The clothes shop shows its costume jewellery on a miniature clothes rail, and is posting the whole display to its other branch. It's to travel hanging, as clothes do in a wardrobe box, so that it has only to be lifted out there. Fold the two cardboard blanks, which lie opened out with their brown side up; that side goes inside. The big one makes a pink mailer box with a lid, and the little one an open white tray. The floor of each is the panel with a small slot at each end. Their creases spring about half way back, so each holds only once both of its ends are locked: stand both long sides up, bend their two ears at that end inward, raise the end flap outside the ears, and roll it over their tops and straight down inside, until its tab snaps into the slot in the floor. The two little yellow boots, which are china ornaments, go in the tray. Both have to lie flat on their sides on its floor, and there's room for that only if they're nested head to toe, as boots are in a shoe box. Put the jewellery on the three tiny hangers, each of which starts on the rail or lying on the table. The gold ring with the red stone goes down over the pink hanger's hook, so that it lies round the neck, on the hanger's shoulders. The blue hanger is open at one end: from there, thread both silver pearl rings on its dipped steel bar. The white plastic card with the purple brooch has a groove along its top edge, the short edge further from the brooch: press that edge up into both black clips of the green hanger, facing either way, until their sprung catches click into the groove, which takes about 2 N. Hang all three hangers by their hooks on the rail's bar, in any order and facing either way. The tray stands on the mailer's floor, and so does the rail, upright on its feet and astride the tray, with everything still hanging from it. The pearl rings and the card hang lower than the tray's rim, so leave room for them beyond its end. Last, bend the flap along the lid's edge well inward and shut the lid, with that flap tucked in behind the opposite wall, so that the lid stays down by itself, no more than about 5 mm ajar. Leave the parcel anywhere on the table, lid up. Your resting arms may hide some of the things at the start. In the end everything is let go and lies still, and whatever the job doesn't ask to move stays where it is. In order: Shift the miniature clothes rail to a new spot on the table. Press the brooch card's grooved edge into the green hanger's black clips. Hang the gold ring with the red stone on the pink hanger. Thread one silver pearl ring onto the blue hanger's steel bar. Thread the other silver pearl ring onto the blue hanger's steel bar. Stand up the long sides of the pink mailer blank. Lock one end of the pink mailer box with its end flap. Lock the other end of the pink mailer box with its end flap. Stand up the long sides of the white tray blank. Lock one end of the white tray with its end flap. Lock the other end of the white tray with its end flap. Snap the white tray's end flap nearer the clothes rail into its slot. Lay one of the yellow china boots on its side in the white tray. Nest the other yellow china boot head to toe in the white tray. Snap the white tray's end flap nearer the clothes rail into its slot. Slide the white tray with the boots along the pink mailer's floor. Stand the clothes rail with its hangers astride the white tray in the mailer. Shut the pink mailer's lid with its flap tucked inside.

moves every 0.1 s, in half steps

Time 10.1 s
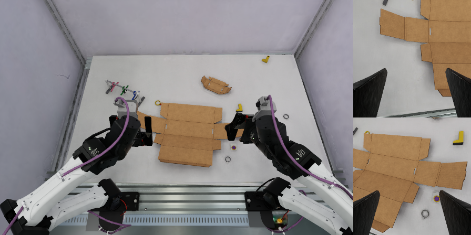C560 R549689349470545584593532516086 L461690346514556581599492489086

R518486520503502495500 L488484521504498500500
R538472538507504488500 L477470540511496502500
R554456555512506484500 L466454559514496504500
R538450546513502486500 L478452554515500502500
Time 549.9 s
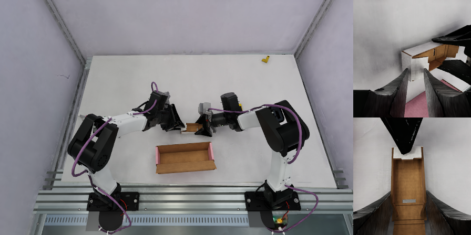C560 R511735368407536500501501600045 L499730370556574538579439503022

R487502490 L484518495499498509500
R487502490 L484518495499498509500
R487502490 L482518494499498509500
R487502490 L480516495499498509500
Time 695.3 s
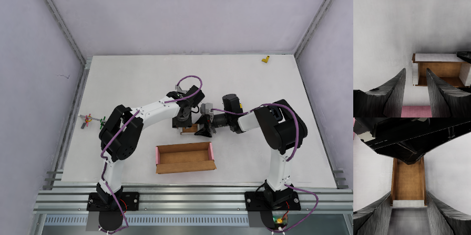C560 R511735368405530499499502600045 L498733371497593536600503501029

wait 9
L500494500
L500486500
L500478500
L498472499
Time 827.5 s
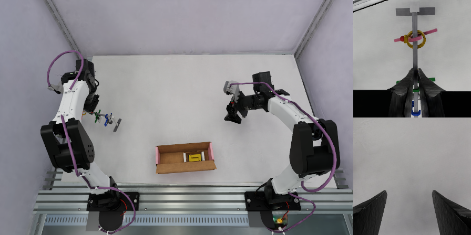C560 R545716378426562525533501594065 L402707375451586511526502597006

L504468500501502498495
L507452500503504499495
L511444497
L518452492498510499495
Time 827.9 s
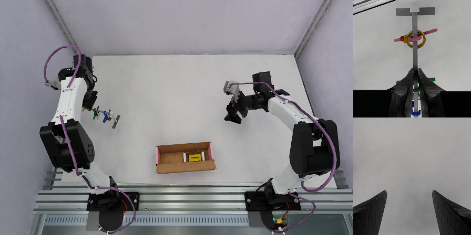C560 R545716378426562525533501594065 L402701377451586513526500597006

L528454488497516498495
L538466487496526500495
L546472485497534498495
L553474485498540499495
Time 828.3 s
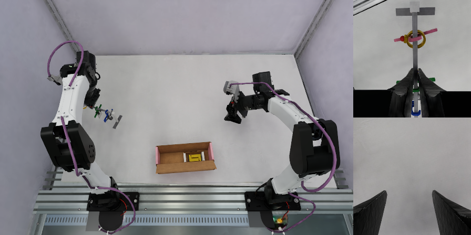C560 R545716378426562525533501594065 L406697377451586516536503593006

L557474485502544497495
L563478483500544496495
L565490485499546495495
L564494489500546493495
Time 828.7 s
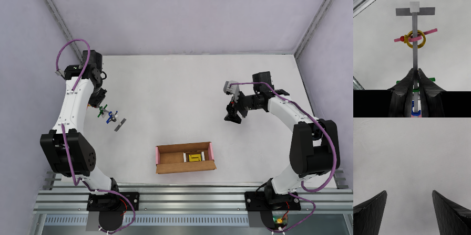C560 R545716378426562525533501594065 L414693375454586525553503585006

L564498489500546493495
L565496492502546492495
L567494493504546493495
L567496493504548493495
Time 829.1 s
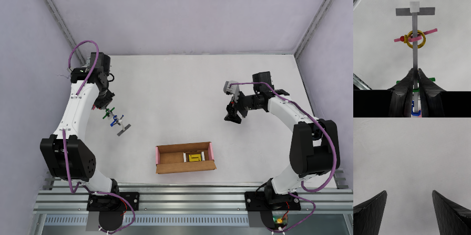C560 R545716378426562525533501594065 L422693373461586532569505573006

L568498491504548493495
L566498490504548493495
L568498491504546493495
L568498491504546493495
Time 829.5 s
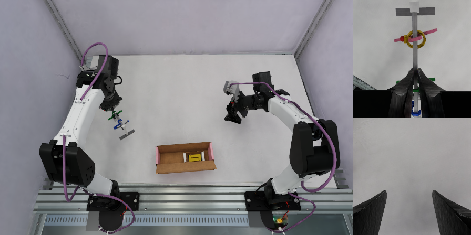C560 R545716378426562525533501594065 L430692372468587538582505557006

L568498491505546491495
L566500490505548491495
L567498488505548491495
L567498488505548491495
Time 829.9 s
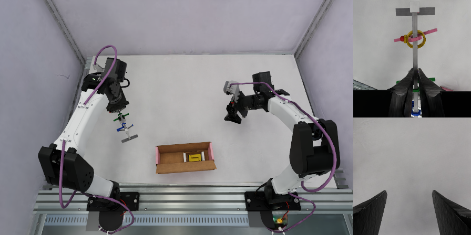C560 R545716378426562525533501594065 L438692370476587543592505540006

L570498488505548491495
L569500485505548491495
L569500485505548491495
L565498485505546491495
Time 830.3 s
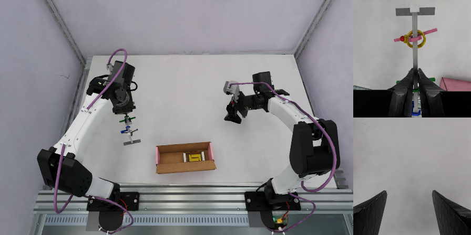C560 R545716378426562525533501594065 L446692368486587547598505520006

L561498487505542491495
L553498489503536490495
L539500493503526490495
L535500492503522490495
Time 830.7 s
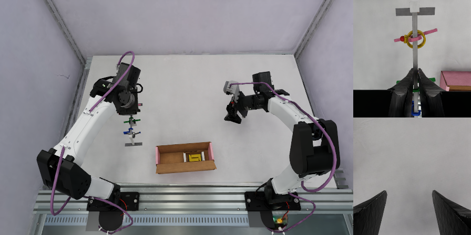C560 R545716378426562525533501594065 L451692366492587548600505508006

L534500494505522491495
L537500492505522491495
L538498490503524490495
L537498492504522489495
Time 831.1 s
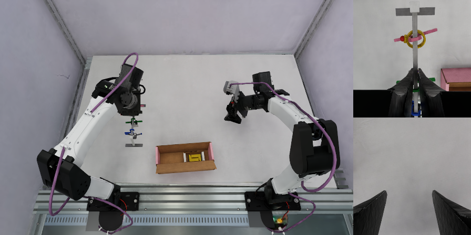C560 R545716378426562525533501594065 L454692365495588548600505500006

L535498492504520489495
L528498496504516489495
L524498495504514489495
L520498498503510490495
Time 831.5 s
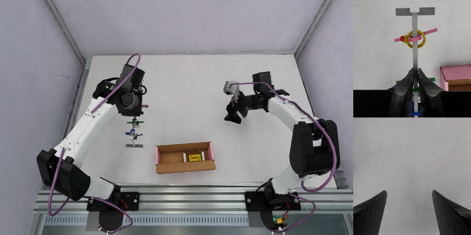C560 R545716378426562525533501594065 L455692365498588548600505496006

L520498498505510491495
L518498497505508491495
L517498498505508491495
L512496500504506493495
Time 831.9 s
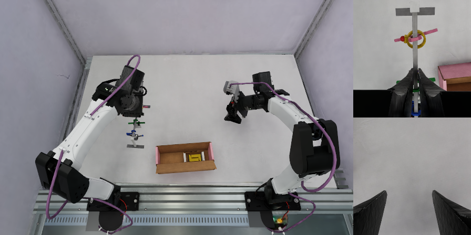C560 R545716378426562525533501594065 L457692364501587549600502493006

L508498502
L503502502
hold
hold
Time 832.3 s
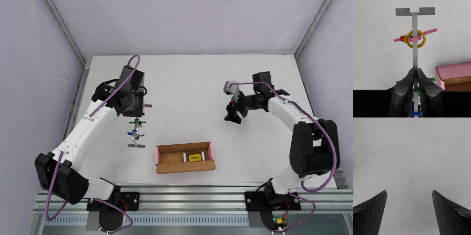C560 R545716378426562525533501594065 L458692364504586550600500492006

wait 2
L515500495499510502495
L530500488499522502495
L543500481499532502495
L550500478500538500495
